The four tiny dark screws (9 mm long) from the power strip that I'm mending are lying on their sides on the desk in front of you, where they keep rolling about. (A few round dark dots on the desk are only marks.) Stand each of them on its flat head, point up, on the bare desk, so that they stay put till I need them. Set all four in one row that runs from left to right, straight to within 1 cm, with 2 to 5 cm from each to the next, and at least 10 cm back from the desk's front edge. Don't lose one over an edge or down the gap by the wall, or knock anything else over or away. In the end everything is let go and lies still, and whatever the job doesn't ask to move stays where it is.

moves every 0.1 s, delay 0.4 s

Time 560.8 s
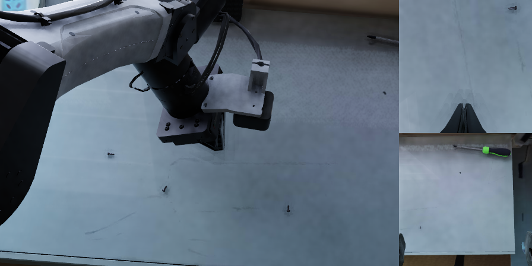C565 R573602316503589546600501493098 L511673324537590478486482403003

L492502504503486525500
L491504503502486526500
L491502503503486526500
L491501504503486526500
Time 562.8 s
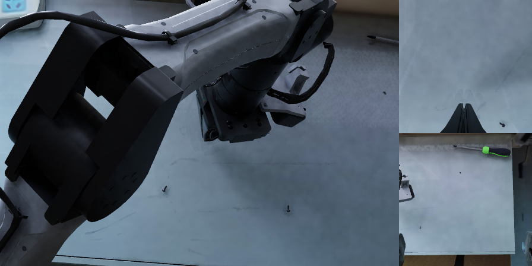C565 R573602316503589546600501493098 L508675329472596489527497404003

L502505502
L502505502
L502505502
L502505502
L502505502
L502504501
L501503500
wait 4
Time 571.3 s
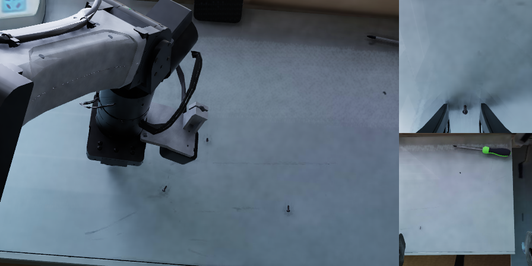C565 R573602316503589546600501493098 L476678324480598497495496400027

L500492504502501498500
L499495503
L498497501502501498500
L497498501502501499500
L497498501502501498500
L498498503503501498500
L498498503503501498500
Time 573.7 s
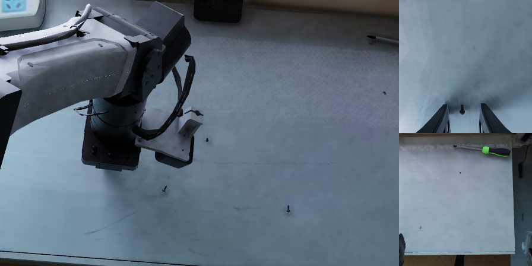C565 R573602316503589546600501493098 L474679324482598500493499400027

hold
L500500500500500500495
L500500500500500500495
L500500499500500500495
L500500499500500500495
L500501498500500500495
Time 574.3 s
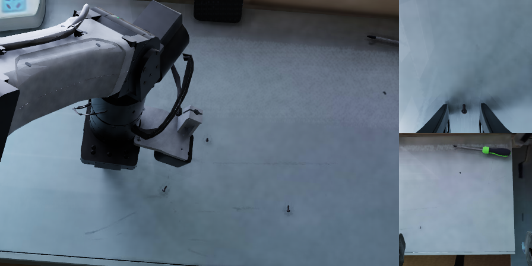C565 R573602316503589546600501493098 L474679324482598501493499400026

L501501499500500501495
L501502499500500501495
L501502499499500500495
L501503499499500500495
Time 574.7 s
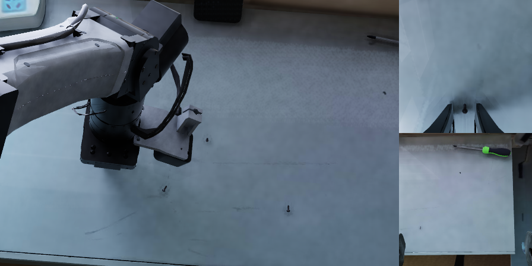C565 R573602316503589546600501493098 L474679324482598501493499400018

L502503499500500500495
L501503499500500500495
L501503499500500500495
L501503500500500500495
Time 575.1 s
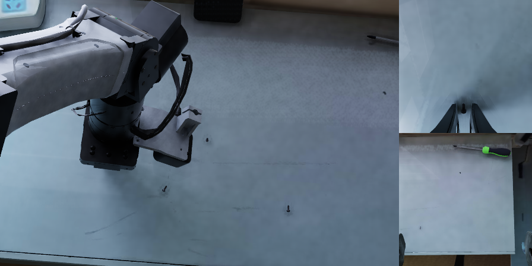C565 R573602316503589546600501493098 L474679324482598500493499400011

L501503500
L501502500
L501500501
L501500501500500500508
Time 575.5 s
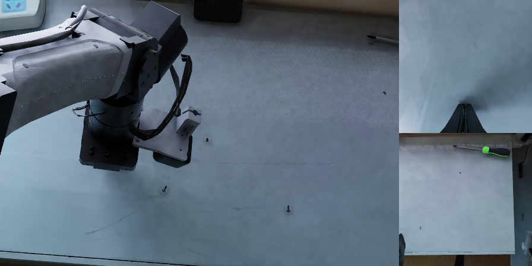C565 R573602316503589546600501493098 L474679324482598500493499400003

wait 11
L501493502
L501486503
L503480503501498496500
L504477501501496492500
L505479499503494485500
L509479499505492478500
L512483499506492474500
L515488498506492473500
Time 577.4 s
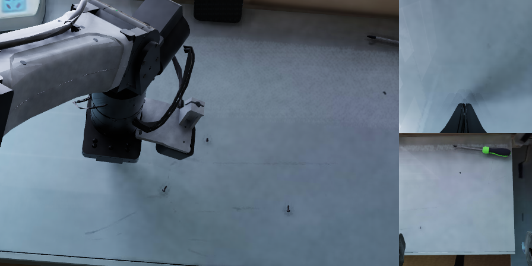C565 R573602316503589546600501493098 L475677326484599502494501400003

L518491501506492472500
L520491502507492471500
L520490504509491470500
L521488506509491469500
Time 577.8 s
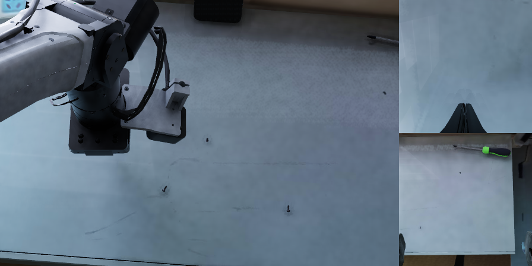C565 R573602316503589546600501493098 L475672327503600506504506400003

L522487507510491469500
L523486510511491468500
L523486509511491468500
L523484510511491468500
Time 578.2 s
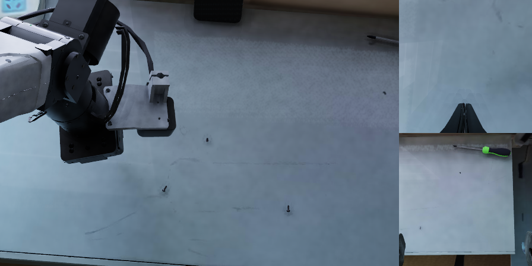C565 R573602316503589546600501493098 L477673326525596511515507401003

L523483512512492468500
L523481513513492468500
L522480514513492468500
L522478514514492468500
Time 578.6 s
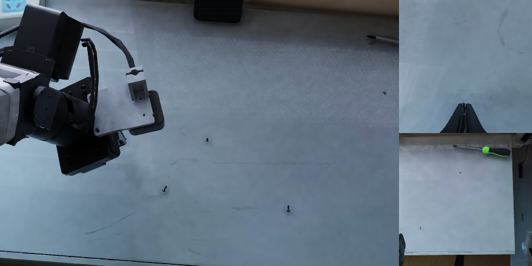C565 R573602316503589546600501493098 L480673326547586520528507404003

L522479515514492468500
L521482514514492468500
L520484514513493471500
L519482515513495475500
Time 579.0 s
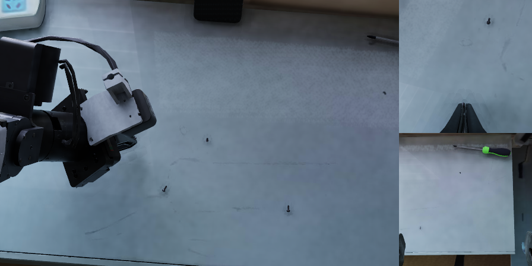C565 R573602316503589546600501493098 L484674327564570532540505409003

L517481516514498482500
L515483512513500487500
L513486506510501491500
L510490500508502493500
